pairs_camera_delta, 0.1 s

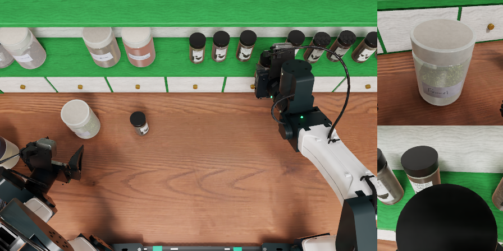R 198 -152 810, -13 -65 75, 99 -15 5, 43. L -335 53 845, 24 -74 63, 97 23 -11, 102. Camera 906, 0 -36 -93

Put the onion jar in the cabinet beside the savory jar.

R: position x=+28 y=-27 z=+9 rotation rx=+1.0 ry=+2.4 rz=+7.3 grip=-12 | L: position x=+1 y=+0 z=+0 rotation rx=-0.2 ry=+0.5 rz=+0.2 grip=+1
